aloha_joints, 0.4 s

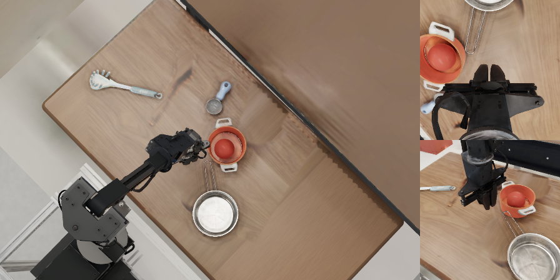R joints 1 0 42 0 46 -69, 238 -7 70, 2 -2 -100, -93 36 -3, 6. Camera 119 -182 1372, 13 13 -98, 68 -73 0
[0.024, 0.007, 0.727, 0.005, 0.797, -1.209, 0.11]

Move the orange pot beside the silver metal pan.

[-0.071, 0.162, 0.436, 0.029, 0.954, -1.283, 0.37]
